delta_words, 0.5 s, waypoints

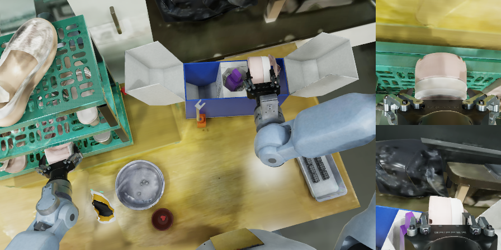R 215 909 436, 2 44 90, 98 -19 7, 56. L -428 1080 222, -28 61 74, -93 0 -36, 103. Camera 1178, 0 96 27, 100 0 0

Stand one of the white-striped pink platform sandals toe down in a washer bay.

R near 1 tipaway 0 open 18 L left 1 down 1 tipaway 0 close 41
